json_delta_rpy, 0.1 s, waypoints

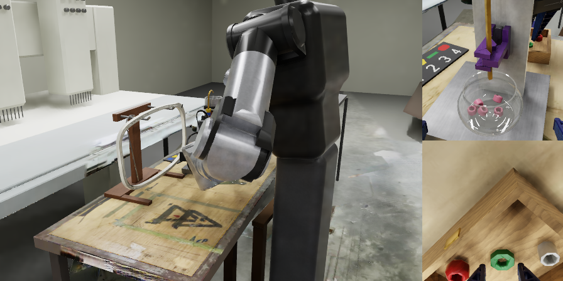R 314 -249 22, 15 -9 -99, 51 86 0, 25. L 254 23 92, 47 -86 -21, -88 -48 0, 95. Camera -344 993 497, 49 -82 -30, -86 -52 0

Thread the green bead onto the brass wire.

{"right": {"position": {"x": 0.1, "y": -0.1, "z": -4.4}, "rotation": {"roll": 0.1, "pitch": 0.0, "yaw": 0.0}, "grip": 0.23}, "left": {"position": {"x": 0.3, "y": 0.2, "z": -0.1}, "rotation": {"roll": 0.0, "pitch": -0.1, "yaw": -0.1}, "grip": 0.93}}
